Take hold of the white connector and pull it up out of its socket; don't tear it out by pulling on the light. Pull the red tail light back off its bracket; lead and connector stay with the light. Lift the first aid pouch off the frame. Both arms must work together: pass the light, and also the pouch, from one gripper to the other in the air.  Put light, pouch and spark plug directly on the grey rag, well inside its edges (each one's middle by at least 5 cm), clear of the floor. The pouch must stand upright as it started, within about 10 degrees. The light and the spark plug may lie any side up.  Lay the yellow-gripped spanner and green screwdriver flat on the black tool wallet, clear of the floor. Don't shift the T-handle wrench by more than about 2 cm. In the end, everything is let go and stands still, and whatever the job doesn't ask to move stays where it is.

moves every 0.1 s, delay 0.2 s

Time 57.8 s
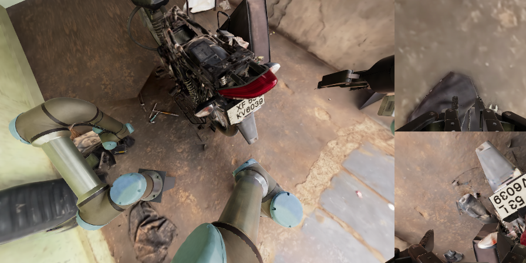C570 R598587315506588547400502510087 L322778333500600500528500404026

L543505558500480500500
L543505558500481500500
L543505558500481500500
L543505558500481500500
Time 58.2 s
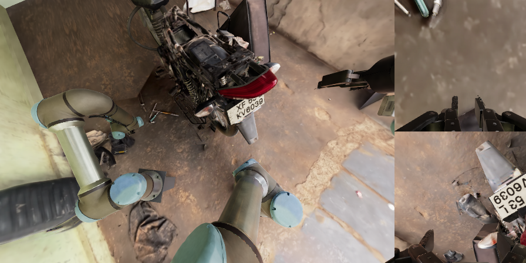C570 R598587315506588547400502510087 L335779352500600500549500413026

L544505557500480500500
L543505557500481500500
L538505550500483500500
L533505544500485500500
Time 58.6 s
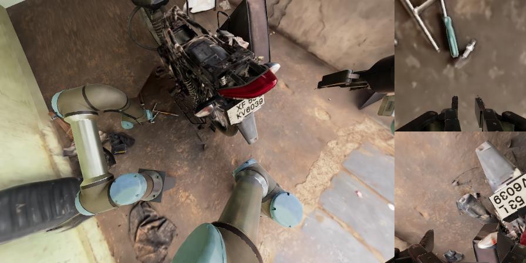C570 R598587315506588547400502510087 L353781376500600500571500430026

L523503531500489500500
L517502523500493500500
L508501510500497500500
L504501504
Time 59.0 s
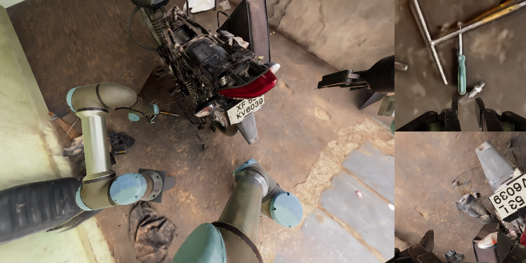C570 R598587315506588547400502510087 L362782389500600500580500441026

hold
hold
hold
R496500506498497500460 L501506503
R493499512496494499460 L503512506
